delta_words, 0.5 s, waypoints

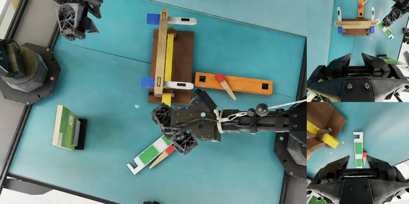R 56 901 121, -1 100 0, 62 0 -78, 62. L -143 696 375, 45 89 -4, -9 0 -100, 37. Camera 979, 0 97 23, 100 0 0

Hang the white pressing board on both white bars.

R right 6 down 8 near 1 tipaway 0 open 1 L right 0 tipaway 0 open 1
